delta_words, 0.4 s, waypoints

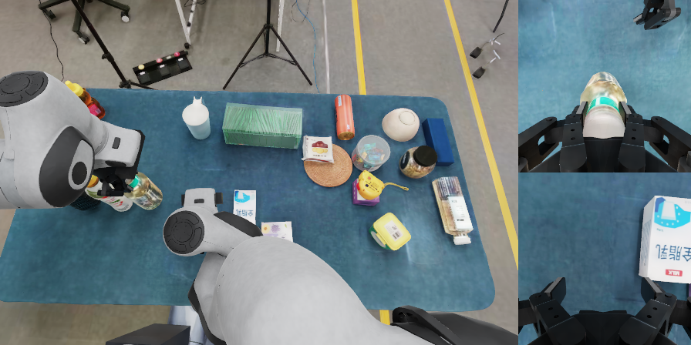R -121 776 150, -1 98 22, 100 0 6, 85. L -297 616 230, 0 100 0, -7 0 -100, 36. Camera 839, 1 93 37, 100 -1 0

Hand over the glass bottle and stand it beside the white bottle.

R right 83 up 12 away 50 tipaway 7 cw 5 open 1 L down 43 away 2 tipaway 0 close 36
